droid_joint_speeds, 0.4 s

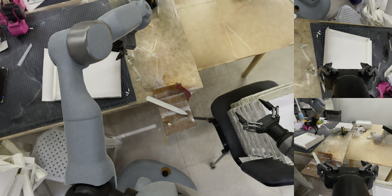R joints -31 9 -24 123 67 -18 -11, 452 -144 225, 56 66 -50, 77 -64 0, 102. L joints 135 63 -45 -68 -20 -41 69, 466 458 122, -34 39 -85, -40 76 51, 102. Camera 113 122 1114, 25 10 -96, 37 -93 0

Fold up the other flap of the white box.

[0.00, 0.00, 0.00, 0.00, 0.00, 0.00, 0.00, 0.00, -0.98, -1.16, 0.32, -0.86, 1.26, 0.29, -0.74, 0.00]
